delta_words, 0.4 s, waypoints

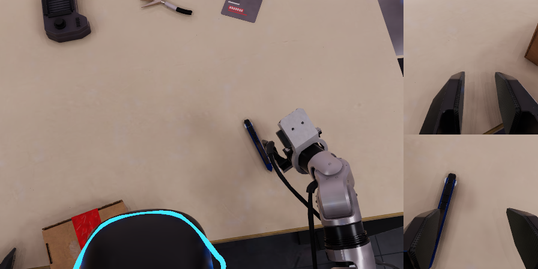R 161 764 326, -38 61 70, 83 -11 55, 63. L -351 786 103, 26 37 89, 95 5 -29, 30. Camera 815, 1 92 39, 100 -1 0

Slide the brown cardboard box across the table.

R left 9 up 1 near 5 tipnear 6 ccw 3 tipright 1 close 6 L right 40 up 7 near 44 cw 8 tipright 1 close 14
